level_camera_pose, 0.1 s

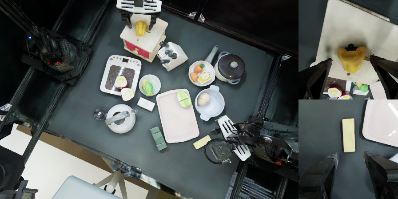R 259 648 -56, -31 94 -17, -48 1 88, 43. L -33 596 388, 0 100 -5, 100 0 -9, 66. Camera 721, 0 99 16, 100 0 0
R565662236469594483452501588043 L492649347500600495600500491066

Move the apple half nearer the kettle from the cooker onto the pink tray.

R565662236469594483452501588042 L491646347500600495600499491067
